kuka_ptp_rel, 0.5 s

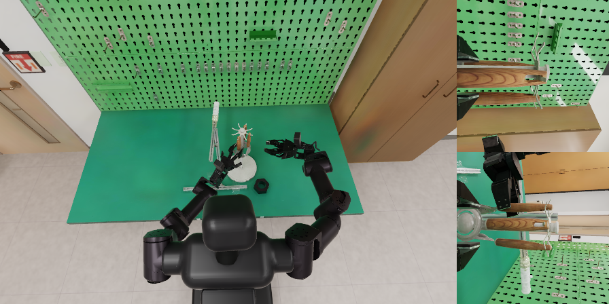R joints -43 -44 50 -56 -53 -10 64, 584 -223 335, 31 94 -17, 95 -31 -1, 40. L joints -27 8 -48 -59 26 -31 -1, 592 -64 316, 78 -57 25, -59 -81 1, 35. Camera -105 -17 1430, 52 1 -86, -2 -100 -2

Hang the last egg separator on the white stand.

R: GRIP(40.4)
L: PTP_REL {A1 1.97, A2 6.77, A3 -5.29, A4 -7.94, A5 2.66, A6 -0.47, A7 4.75}
L: GRIP(40.9)
